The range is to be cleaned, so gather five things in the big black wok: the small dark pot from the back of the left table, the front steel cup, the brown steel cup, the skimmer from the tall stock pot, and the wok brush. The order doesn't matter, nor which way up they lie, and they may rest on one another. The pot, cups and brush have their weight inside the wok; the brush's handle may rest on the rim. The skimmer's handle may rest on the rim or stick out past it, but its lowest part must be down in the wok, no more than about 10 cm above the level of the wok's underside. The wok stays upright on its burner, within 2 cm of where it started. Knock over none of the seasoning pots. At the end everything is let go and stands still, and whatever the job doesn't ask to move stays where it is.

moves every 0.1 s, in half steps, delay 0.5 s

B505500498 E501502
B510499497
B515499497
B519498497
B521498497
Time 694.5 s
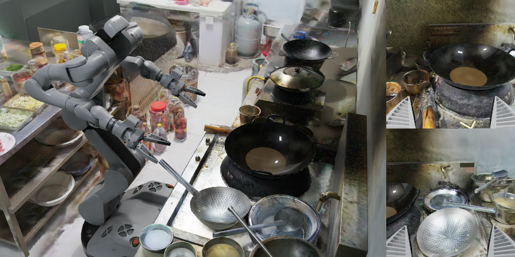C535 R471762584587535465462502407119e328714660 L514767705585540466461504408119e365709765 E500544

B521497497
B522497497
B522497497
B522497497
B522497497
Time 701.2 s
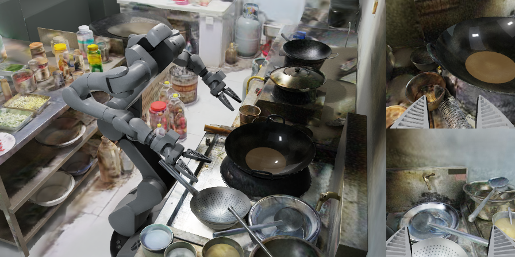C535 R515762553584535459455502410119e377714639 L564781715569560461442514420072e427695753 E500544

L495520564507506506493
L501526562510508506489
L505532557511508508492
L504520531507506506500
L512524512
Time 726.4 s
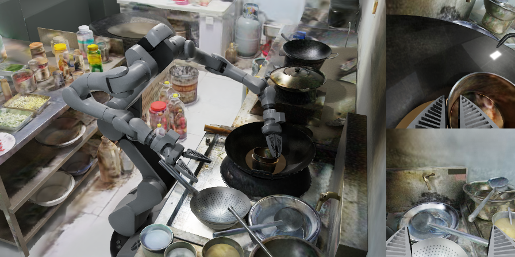C535 R515762553584535459455502411119e377714639 L608807634506560420408472471018e538718743 E500544

L492434544
L482416555
L477416558504502503508
L471426556504502503508e464446541
L479462534e474478524
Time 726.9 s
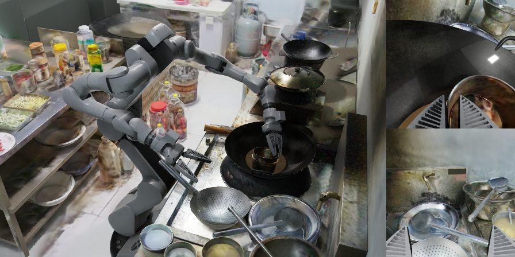C535 R515762553584535459455502411119e377714639 L609803635507559420408472471019e537716745 E500544

L476512514503500505500
L488510503
L496502502
hold
hold
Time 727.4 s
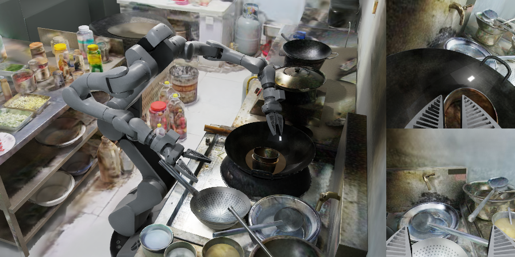C535 R515762553584535459455502411119e377714639 L608781646508559419408473472025e532703755 E500544

hold
L511496523503492501500
L522494547504484500500
L520500561505482502500
L514508566506480504500e460512523
L517508567506480504500e458526522
L510514564505480506500
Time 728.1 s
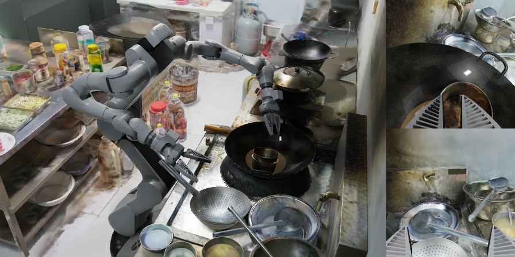C535 R515762553584535459455502411119e377714639 L606781648508559420409472470026e530703756 E500544

L519506562504480503505
L518502560504480503505
L518504560504478505500
L520502561504478503500e470520512
L520500561504480503500e471520509
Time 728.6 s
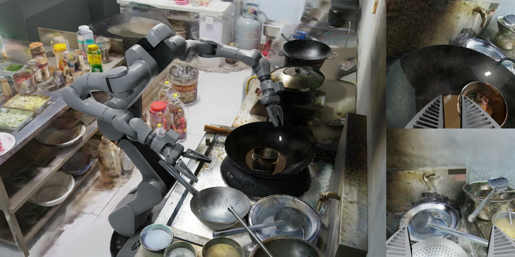C535 R515762553584535459455502411119e377714639 L614778662522562424415474454026e522702761 E500544

L521498563505480502500
L526496563504480500500
L522498560504480500500
L523500562503478501505
L524502559503478501505
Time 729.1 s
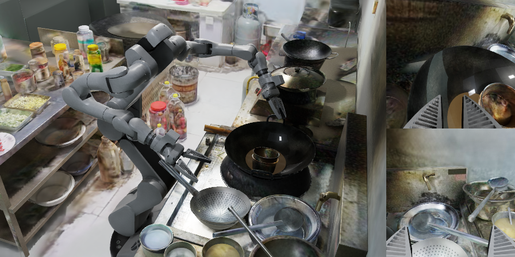C535 R515762553584535459455502411119e377714639 L621776678535564432426474438030e515704765 E500544

L525510561504478503500
L527514560504478503500
L528520560504476500500
L527526556504476498500
L523534549502478499500
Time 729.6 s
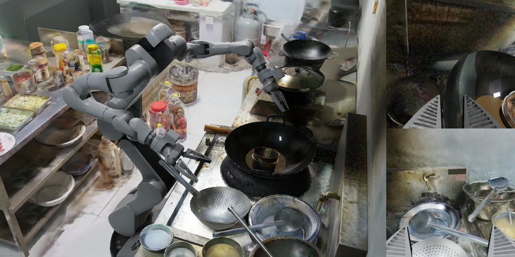C535 R515762553584535459455502411119e377714639 L628774694547567442439477424033e510707766 E500544

L524538546502480499500e494518496
L526544541502478499506e498522492
L528550540503476501506
L531552523500484500500
L537548513499492498500
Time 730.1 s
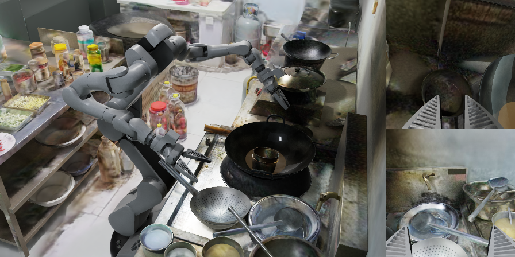C535 R515762553584535459455502411119e377714639 L635780710557570456456480412034e507712766 E500544

L538544506
L534532497
L531522496
L521508499
L519506498
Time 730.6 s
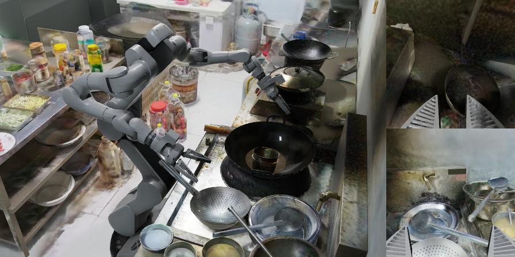C535 R515762553584535459455502411119e377714639 L640794718562571467471482406039e508718763 E500544

L516512497
L516510497
L514506498
L512506497
L512506497
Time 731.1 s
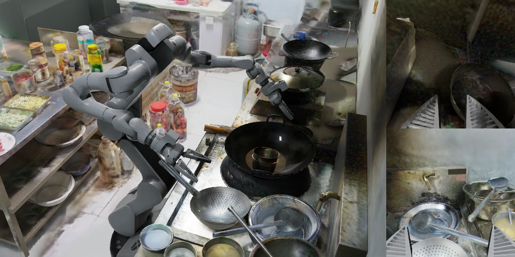C535 R515762553584535459455502411119e377714639 L646803717562571468472482406039e513720760 E500544

L510504498
L510502497
L509504496
L508504498
L506500499
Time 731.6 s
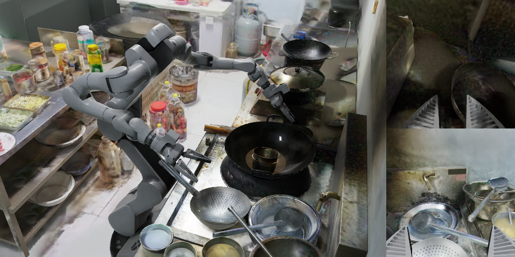C535 R515762553584535459455502411119e377714639 L648806717562571468472482406039e516720758 E500544

L504498500
L504498498
hold
hold
hold
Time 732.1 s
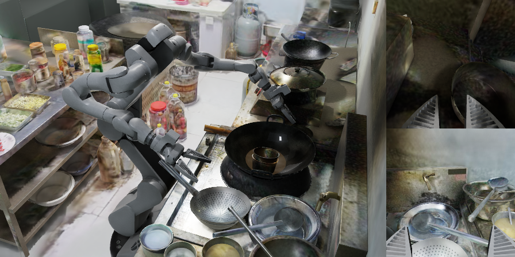C535 R515762553584535459455502411119e377714639 L649808716563571468472482406039e517721757 E500544

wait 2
L514514498501498497500
L531528494
L540532487
L548528484
L545524483
L541520483
L526506490498498496461
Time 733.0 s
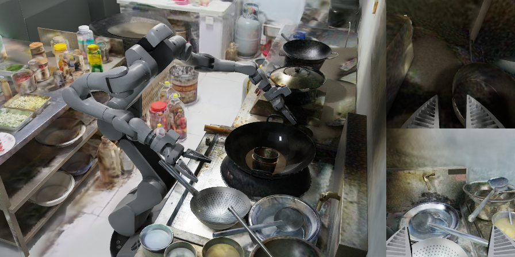C535 R515762553584535459455502411119e377714639 L651810716563571468472483406039e519722756 E500544

L513494496498500496461
L503496501500500500483
L499500503500500500493
L500500504502500499493
L500500504502500499493
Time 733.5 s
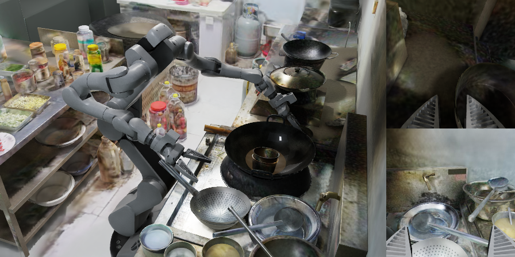C535 R515762553584535459455502411119e377714639 L660819712564570469472483405028e528725748 E500544

L506482504
L512464503
L531436496
L546416494
L544398495
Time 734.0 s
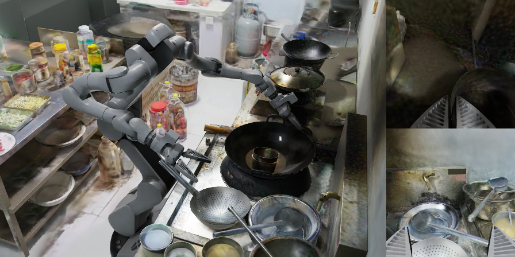C535 R515762553584535459455502411119e377714639 L661818711565569468472483406008e529724748 E500544

L533390495
L524396495
L518408496
L509446496
L505478496
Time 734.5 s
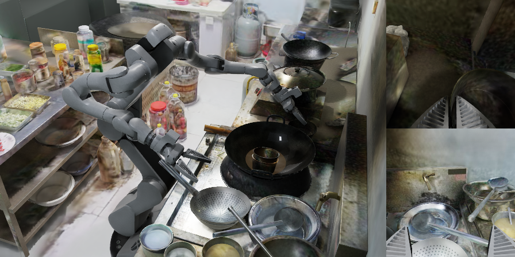C535 R515762553584535459455502411119e377714639 L666807712564570469472484405008e532720748 E500544

L500496496
L501494497
L501496497
L502496495
L501496497
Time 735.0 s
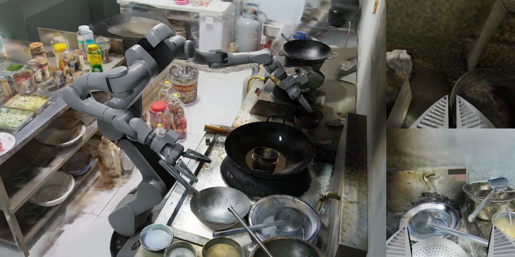C535 R515762553584535459455502411119e377714639 L670788712565570469472484405008e534714749 E500544

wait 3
L494468492503508501493
L487438486505518502493
L481418478510528502493
L473412475512532501493
L467434472511528499493
L460464468511524499493
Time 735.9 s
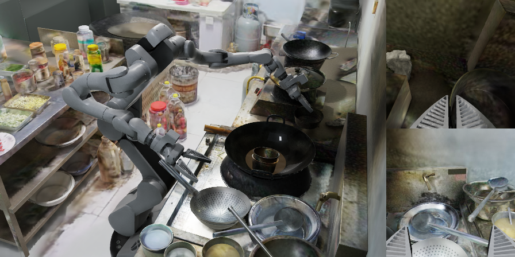C535 R515762553584535459455502411119e377714639 L670787711564570468471484406008e534712750 E500544

L451498462510522502493
L448510461510520502493
L446514457508520503493
L444516453509522505493
L445514455508522503493
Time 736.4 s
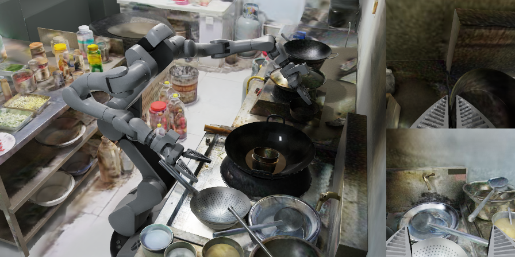C535 R515762553584535459455502411119e377714639 L662770703554573459449489415008e536699753 E500544

L449510458507520501493
L449516458508520503493e496506502
L447518454508522503493e501508497
L449524453508522503493
L452530456507522501493
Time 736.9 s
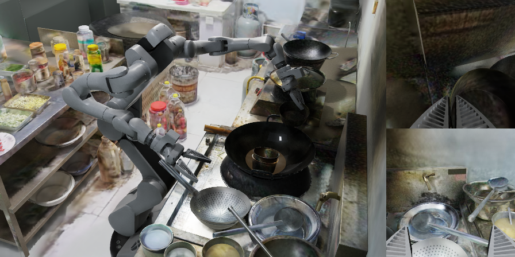C535 R515762553584535459455502411119e377714639 L649771691544577454434494425008e534696754 E500544

L461532461507522501493
L461540465507522501493
L470538465506522499493
L472546469506522499493e511526486
L476544467506520499493e513532485
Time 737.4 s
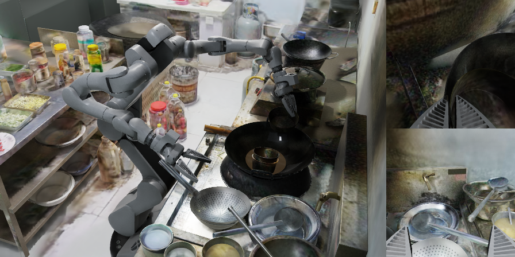C535 R515762553584535459455502411119e377714639 L636776679533581452421496439008e534696754 E500544

L468552462505520502493
L478552473503516501493
L494550487502510499493
L499548498
L503540501
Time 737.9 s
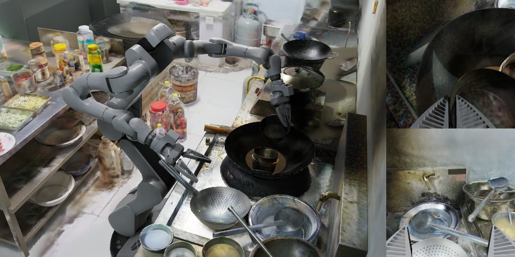C535 R515762553584535459455502411119e377714639 L626788672523585453411499455008e536698752 E500544

L502536504
L501536506e496526495
L503522505500500500517e495522498
L495512498498500501517
L498506501500500500514
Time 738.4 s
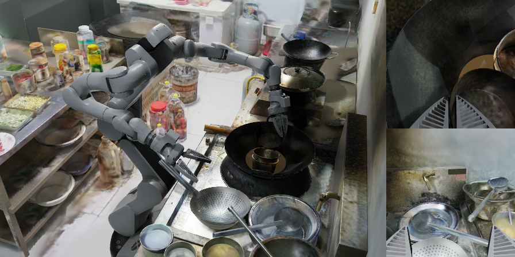C535 R515762553584535459455502411119e377714639 L622800668518586453407499464008e539704749 E500544

L499506503
L499506503
L499506503
L502504504
L498484505
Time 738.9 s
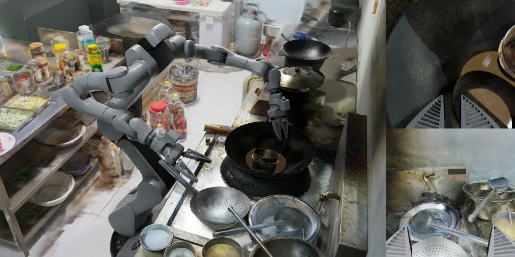C535 R515762553584535459455502411119e377714639 L623805668518586452407499464023e538707749 E500544

L495462507
L487430519
L475414532
L471418545503502501508
L467430551504502503508e464464531
L473466533e477490517
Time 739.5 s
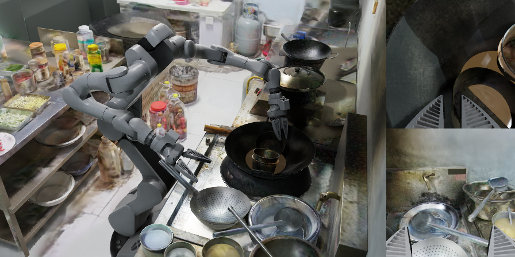C535 R515762553584535459455502411119e377714639 L623803669518586453407500464024e537706749 E500544

L477508509
L488508499
L495500498
L495498498
L496498497
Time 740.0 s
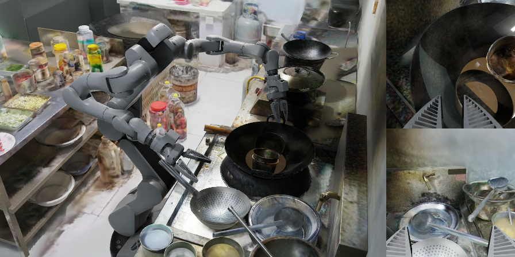C535 R515762553584535459455502411119e377714639 L620782677519586453407501464030e532695756 E500544

L496500497
hold
hold
hold
hold
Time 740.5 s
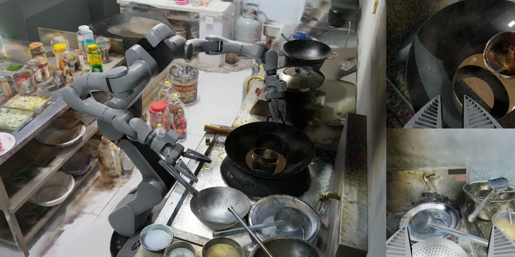C535 R515762553584535459455502411119e377714639 L618783678518587453407500464031e530696757 E500544

hold
L477502509494490496500
L456504519490482494500
L417542535491478500506
L402556536490478503506e378590541
L410546534488476499506
L417532531488476497500
L422526531488476497500
L426522531487474495500
L427520533486474494506
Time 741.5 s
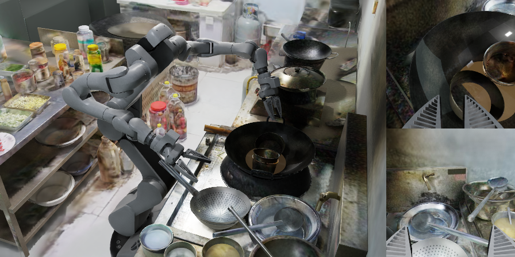C535 R515762553584535459455502411119e377714639 L611779680529581449412503453034e515704763 E500544

L430516534488474493506e349514481
L432516535488474493506e351498472
L429514532486476494500
L431512537488474493505
L431514537488474494500
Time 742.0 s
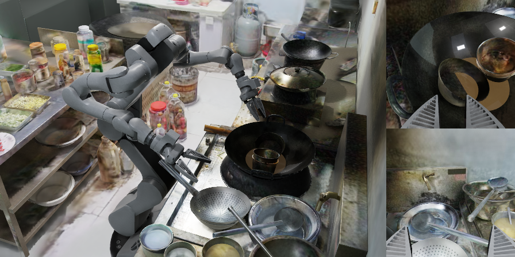C535 R515762553584535459455502411119e377714639 L593784687544573448423500436040e482721766 E500544

L433514536488474494505
L434514538488472493500
L435514540498474496500
L433516545508476503500
L432512539511478504506
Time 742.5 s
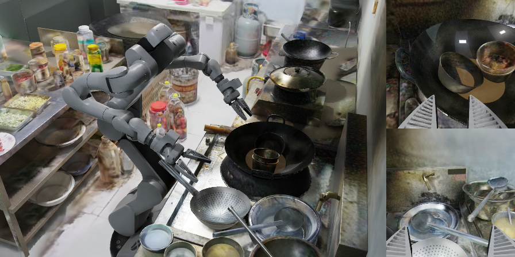C535 R515762553584535459455502411119e377714639 L577786693560563450438497422048e446720757 E500544

L432514539512478503506e451410472
L433514541513480505506e464402486
L429516541514482507500
L430514540513480505505
L433514541512478503500e487420486
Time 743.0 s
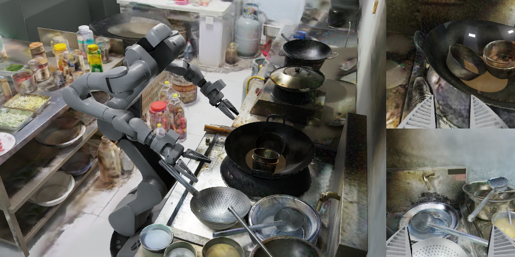C535 R515762553584535459455502411119e377714639 L561789700571559462455495411053e421707741 E500544

L439524540515476504505e497440504
L441536535516478506500
L466544527511488504500
L488546521504496500500e518524538
L500540513e526528554
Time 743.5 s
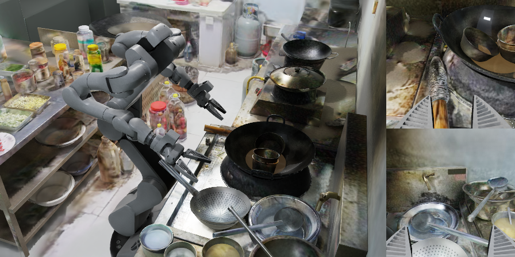C535 R515762553584535459455502411119e377714639 L545792708574564481472503404061e412688733 E500544

L502522499
L506516499
L510518502e517522525
L511520504e518522529
L509516500
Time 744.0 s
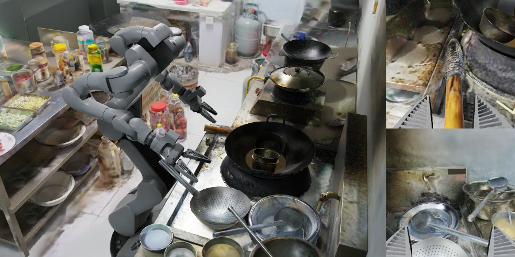C535 R515762553584535459455502411119e377714639 L535802714574567495484510402065e413684735 E500544

L507512501
L506510504
L506510504
L506510504
L504510505e511510513
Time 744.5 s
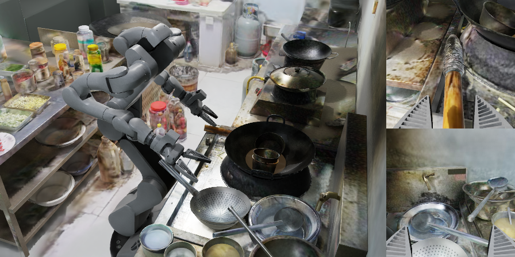C535 R515762553584535459455502411119e377714639 L536807714574567495484510402065e417689741 E500544

L503510505e509508514
L503506501
hold
hold
hold
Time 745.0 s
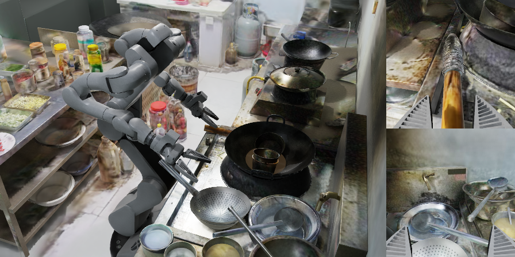C535 R515762553584535459455502411119e377714639 L538810714574567495484510402065e418692742 E500544

hold
hold
hold
L508514498
L514530498501500502500
L519542498
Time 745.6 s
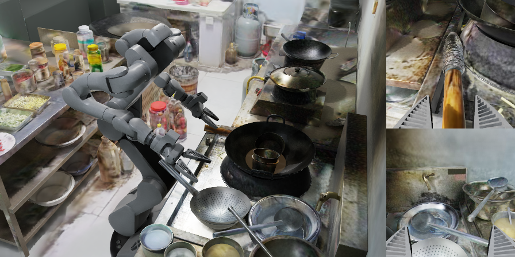C535 R515762553584535459455502411119e377714639 L538811714574567495484510402065e419693744 E500544

L522544500
L525544501
L524544500
L518536500
L514526502
L507512501500500500460
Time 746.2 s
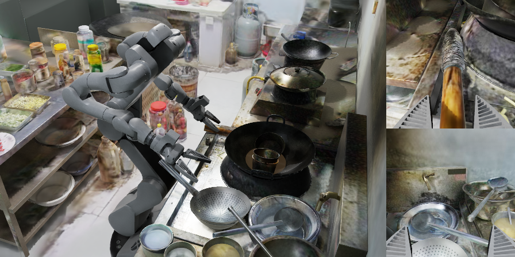C535 R515762553584535459455502411119e377714639 L541817714574567495484511402065e421700744 E500544

L502504499500500500460
L500502500501500502460
L500502500501500502460
L498502501500500500460
L496482497500504500490
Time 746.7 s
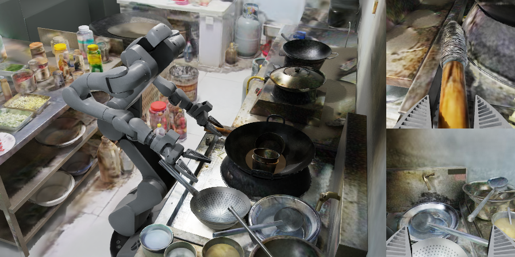C535 R515762553584535459455502411119e377714639 L545825714574567495484511402057e424709744 E500544

L497462493500506500490
L498432496498502496490
L498414501497496493490
L498412505497480493490
L498420510496468497490
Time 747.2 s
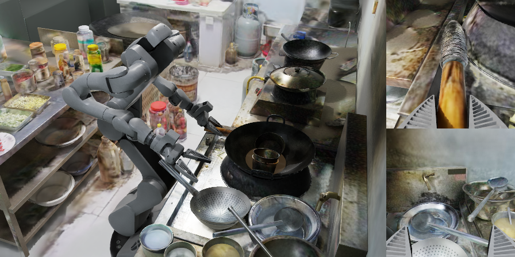C535 R515762553584535459455502411119e377714639 L546825714574567495484511402048e424709744 E500544

L500414509494472492490
L500404509493478486490
L501406511494486483490e491436504
L501412511495492480490e503438521
L498450501497498488490
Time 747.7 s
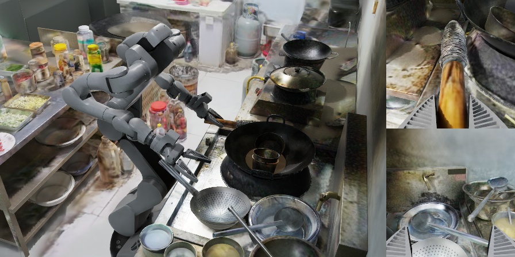C535 R515762553584535459455502411119e377714639 L546810713576564497488509401048e420699743 E500544

L497484504
L499496503
L501496502
L501496502
L501496502
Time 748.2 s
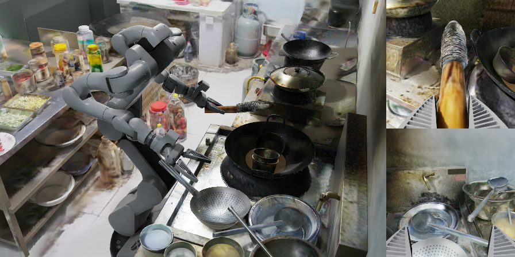C535 R515762553584535459455502411119e377714639 L546787714584554506506502400048e415687739 E500544

L503496501
hold
hold
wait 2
L509486478498504501490
L518474458496508502490
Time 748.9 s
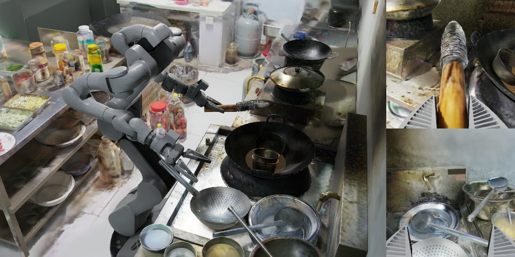C535 R515762553584535459455502411119e377714639 L546786714584554507506502400048e415685739 E500544

L522472443495510504490
L524476440495510504490
L530478437496512502490e517534521
L531482436496512502490e519546522
L532490433495512503490
L535492434495510503490
L539494437496510500490
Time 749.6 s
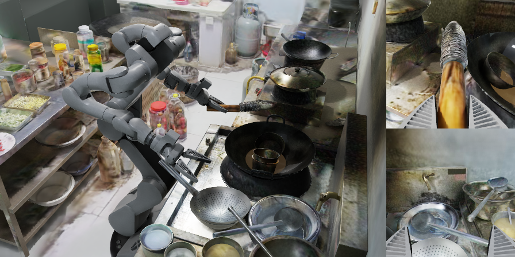C535 R515762553584535459455502411119e377714639 L549781706583556501501500400048e416686741 E500544

L540496434496512500490
L539496433495512503490
L541494434494510501490
L543494437496510500490
L543498437496510500490
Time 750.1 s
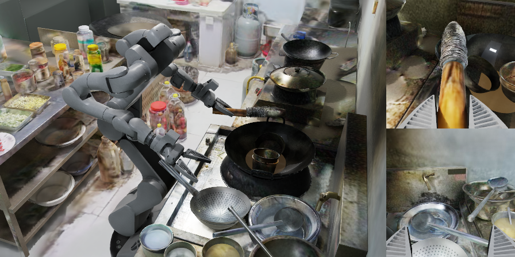C535 R515762553584535459455502411119e377714639 L557778691581558492492497400048e421700744 E500544

L547504442496510500490
L550512447495510503490
L553522453495512503490
L554526456494512501490e569562487
L555534462494510501490e568550494
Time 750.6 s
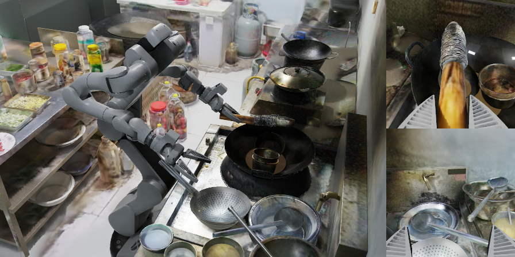C535 R515762553584535459455502411119e377714639 L566779675579559482483493402048e430722741 E500544

L555536467496512502490
L542544473496510502490
L533550477498506501490
L516550488
L506546495
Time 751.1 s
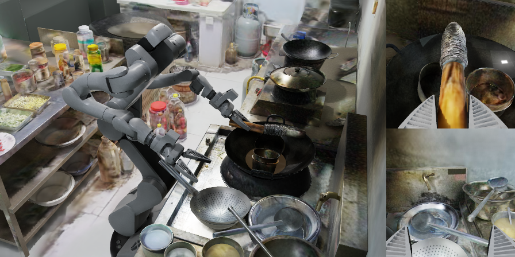C535 R515762553584535459455502411119e377714639 L578784664575560472474488404048e445741735 E500544

L499540498
L497538499
L497522499500502500518
L496512502500502500518
L496508502501500502517
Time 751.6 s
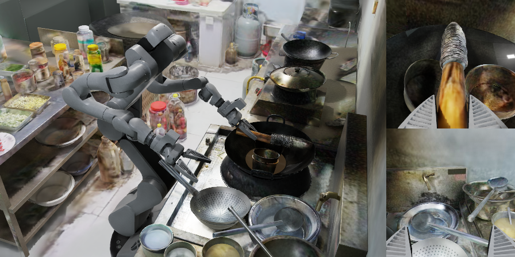C535 R515762553584535459455502411119e377714639 L586795659573560467469486406048e455746735 E500544

L496506502
L498504501
hold
hold
L490488503
